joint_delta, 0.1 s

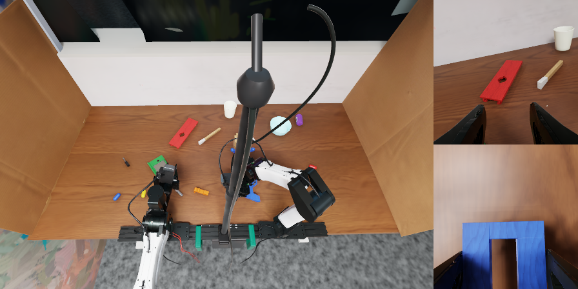R joints 36 86 42 -36 -24 -51, 174 -49 45, -10 43 -90, 99 -1 -12, 56. L joints -6 0 3 -8 3 6, 238 220 184, 99 -14 -9, -15 -98 -12, 31. Camera -184 42 995, 55 -2 -84, -2 -100 1

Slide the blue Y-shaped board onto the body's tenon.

R555454640337432626486 L452568549480539705499
